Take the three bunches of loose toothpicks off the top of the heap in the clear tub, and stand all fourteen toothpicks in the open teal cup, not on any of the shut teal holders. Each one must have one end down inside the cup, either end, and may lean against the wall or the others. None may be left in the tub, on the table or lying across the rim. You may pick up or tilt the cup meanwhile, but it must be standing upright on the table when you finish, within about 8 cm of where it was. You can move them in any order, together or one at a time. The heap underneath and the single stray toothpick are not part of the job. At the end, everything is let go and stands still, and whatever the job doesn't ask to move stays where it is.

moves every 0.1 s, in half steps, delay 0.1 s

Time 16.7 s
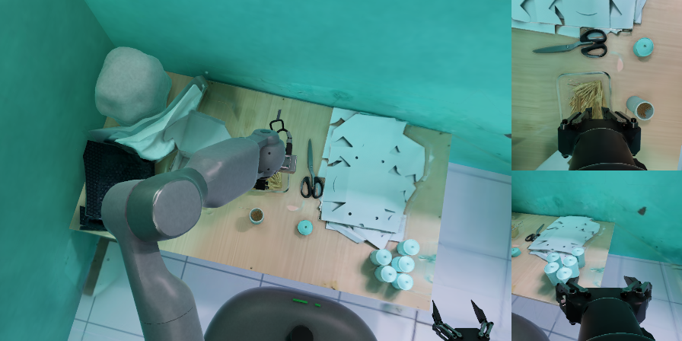C577 R625778227499559581600500501097e577738092 L504796306499600497487497401019e458650270

L501512502e525494501
L501506502e525490499
hold
hold
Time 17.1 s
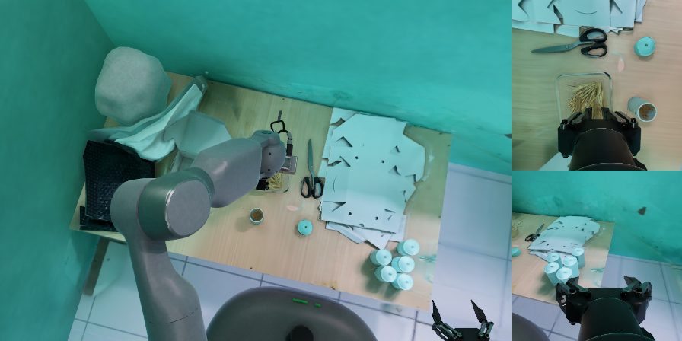C577 R625778227499559581600500501097e577738092 L505798306499600497486497401019e461650270

hold
hold
L500504500500500500487
L500504500500500500487
L499504498500500500492
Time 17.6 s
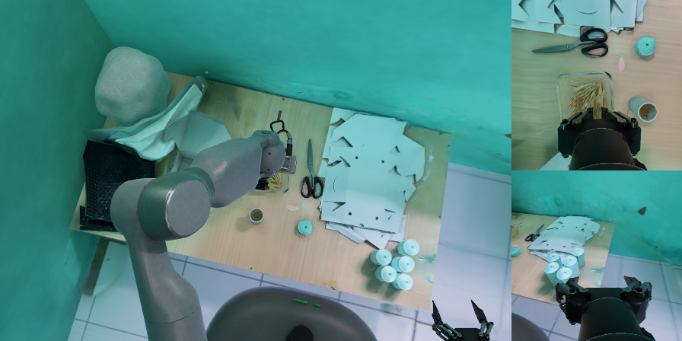C577 R625778227499559581600500501097e577738092 L504798307499600498486497401011e461650270

Le510496499
Le510496499
hold
L500502500500500500507
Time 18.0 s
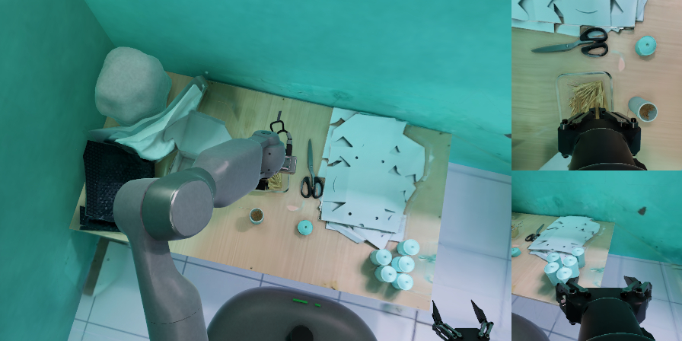C577 R625778227499559581600500501097e577738092 L504798307499600498487498401006e461649270

hold
L501478498500498484500
L503454495498496469500
L496446493499494465500
L502450485499494465500
